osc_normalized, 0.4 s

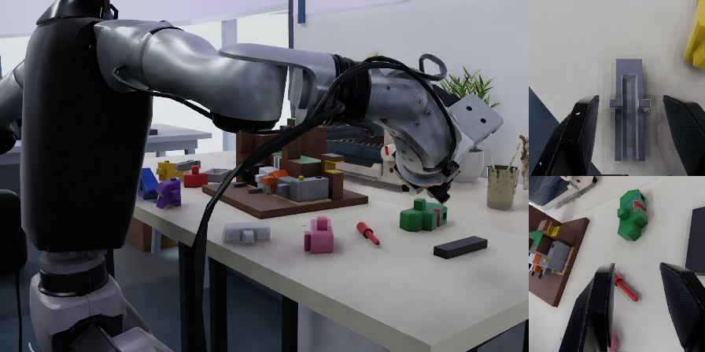R 306 -301 107, 72 56 -41, 24 -75 -62, 32. L 155 340 35, 48 53 -70, 75 -66 1, 46. Camera -232 -733 236, 55 81 -19, 83 -56 0

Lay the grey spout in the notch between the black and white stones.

[0.000, 0.000, 0.000, 0.000, 0.000, 0.000, 0.19, 0.035, 0.038, -0.059, 0.001, 0.005, 0.000, -0.13]
